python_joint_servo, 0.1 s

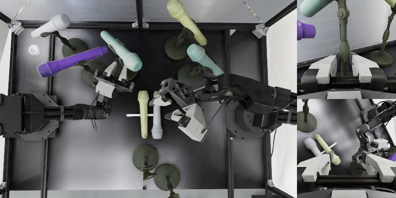R joints -16 -13 15 29 54 -87, 20 -56 318, -24 68 -70, 53 69 49, 64. L joints 3 20 38 -71 -77 31, 216 77 159, 94 -35 -3, -35 -94 -3, 24. Camera 4 -14 927, 8 -1 -100, 0 -100 1
right.servo_j([-0.278, -0.228, 0.262, 0.508, 0.934, -1.517])
right.gripper.move(0.064)
left.servo_j([0.046, 0.354, 0.666, -1.236, -1.339, 0.539])
left.gripper.move(0.024)

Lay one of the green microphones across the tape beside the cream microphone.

right.servo_j([-0.326, -0.202, 0.220, 0.513, 0.964, -1.557])
right.gripper.move(0.065)
left.servo_j([-0.005, 0.231, 0.787, -1.156, -1.306, 0.523])
left.gripper.move(0.000)
